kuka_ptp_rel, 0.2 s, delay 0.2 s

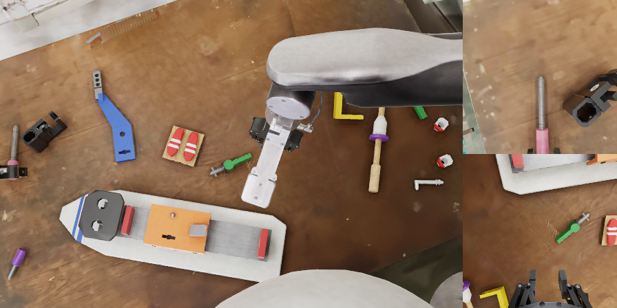R joints 117 47 -128 -111 17 10 63, 358 -176 152, 1 5 -100, 71 71 4, 31. L joints -89 34 122 -53 -100 49 -10, 561 304 37, 21 -8 -98, -37 -93 0, 28. Camera 154 5 979, 25 -12 -96, -44 -90 0

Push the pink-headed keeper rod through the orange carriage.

R: GRIP(31.6)
L: PTP_REL {A1 0.69, A2 -0.65, A3 0.07, A4 1.08, A5 0.19, A6 -0.37, A7 -0.47}
L: GRIP(27.7)
